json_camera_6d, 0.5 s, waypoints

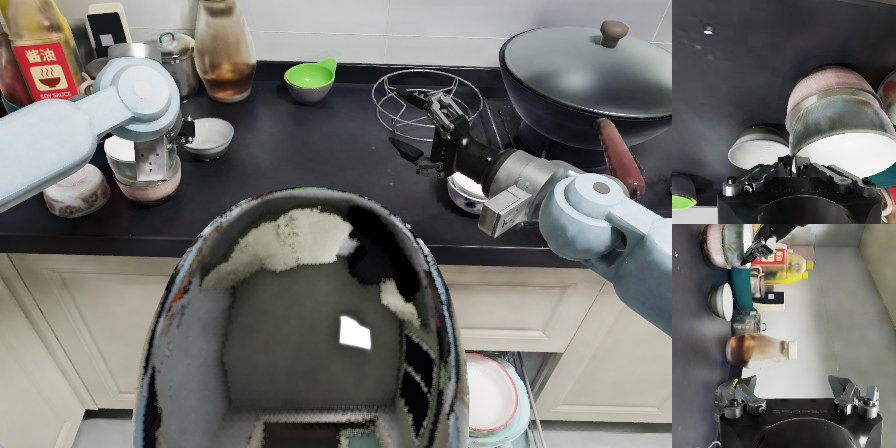R 86 -156 773, -69 -51 51, 2 -72 -69, 80. L -277 -141 903, -16 1 99, -99 5 -16, 6. Camera 631, 2 -72 -69
{"right": {"position": [0.086, -0.156, 0.773], "rotation": [-0.721, 0.466, -0.513, 0.022, -0.724, -0.690], "gripper": 0.080}, "left": {"position": [-0.277, -0.141, 0.903], "rotation": [0.052, 0.999, 0.002, -0.986, 0.052, -0.161], "gripper": 0.006}}

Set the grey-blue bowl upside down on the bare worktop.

{"right": {"position": [0.065, -0.154, 0.791], "rotation": [-0.721, 0.467, -0.513, 0.023, -0.723, -0.690], "gripper": 0.079}, "left": {"position": [-0.273, -0.160, 0.886], "rotation": [0.065, 0.998, 0.005, -0.987, 0.065, -0.148], "gripper": 0.000}}
